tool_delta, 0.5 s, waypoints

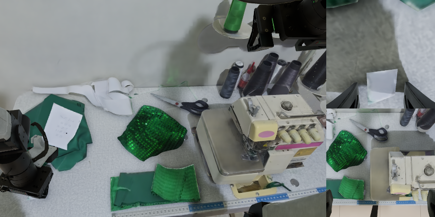R 235 233 396, -8 87 49, 99 0 16, 98. L -266 643 272, 0 100 1, 98 0 -19, 47. Camera 656, 8 73 68, 99 -10 0

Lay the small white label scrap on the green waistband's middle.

R500500500500500500501 L497501503500499500488
